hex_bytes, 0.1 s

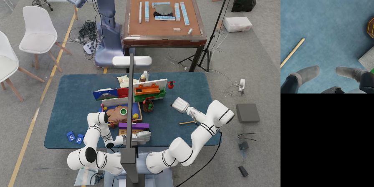R 264 1085 527, -4 99 16, -78 -13 61, 26, tips 2 97 122, -13 120 150, -15 79 83, -30 81 74, -49 81 77. L 30 1237 408, 6 87 49, 99 1 -12, 31, tips 4 92 123, 27 120 145, 27 71 84, 38 80 72, 51 86 60. Camera 1290, 0 85 52, 100 0 0

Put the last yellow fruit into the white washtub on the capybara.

800800800800800800BFE8008008008008008008008008008008008008008008008A678A78581879779CFFF800800800800800800800800800800800800800800800
